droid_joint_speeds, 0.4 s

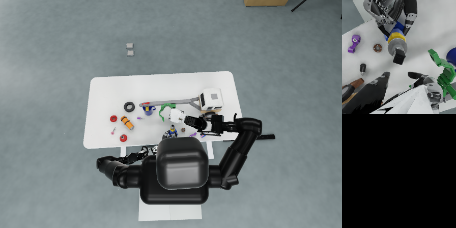R joints 101 -31 -14 113 -94 16 -15, 340 -15 178, 9 1 -100, 37 93 5, 31, tips -17 118 199, -17 167 214, -29 117 165, -49 121 160, -70 124 156. L joints -16 25 -11 -97 -110 -14 25, 292 3 77, 94 -24 -23, -26 -97 -3, 32, tips 20 104 206, 21 167 209, 30 114 158, 51 119 153, 72 125 149. Camera 2 26 1207, 35 -1 -94, 0 -100 1

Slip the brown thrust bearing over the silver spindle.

[-0.48, -0.09, -0.11, -0.39, 0.08, -0.35, 0.39, 0.53, 0.000, -0.006, 0.002, 0.001, 0.008, 0.000, 0.000, 0.000, 0.000, 0.000, 0.000, 0.000, 0.000, 0.000, 0.000, 0.00, 0.00, 0.00, 0.00, 0.00, 0.00, 0.00, 1.00, 0.000, 0.000, 0.000, 0.000, 0.000, 0.000, 0.000, 0.000, 0.000, 0.000, 0.000, 0.000, 0.000, 0.000, 0.000]
